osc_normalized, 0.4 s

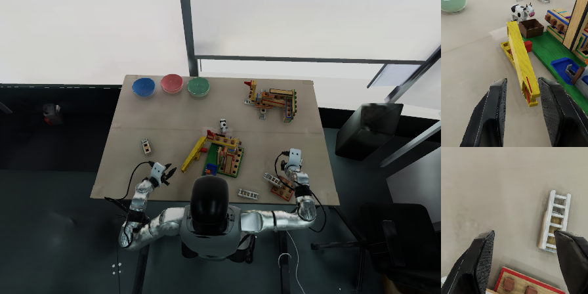R 318 -342 102, 67 -13 -73, -16 -99 3, 52. L 256 198 133, 79 -54 -30, -57 -82 1, 27. Camera -180 -18 1139, 48 0 -88, 4 -100 2

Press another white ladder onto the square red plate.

[0.015, -0.183, -0.165, 0.058, -0.024, -0.223, -0.31, 0.000, 0.000, 0.000, 0.000, 0.000, 0.000, 0.31]
